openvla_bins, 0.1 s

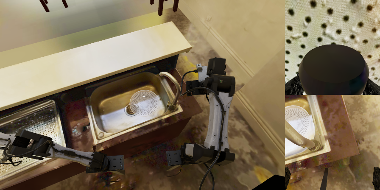R 268 -33 767, -1 2 100, 100 -8 1, 94. L -652 305 907, 10 42 90, -70 -61 36, 63. Camera 963, -2 -49 -87

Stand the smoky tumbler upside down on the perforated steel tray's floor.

128 128 128 128 128 128 255 128 128 128 128 128 128 156
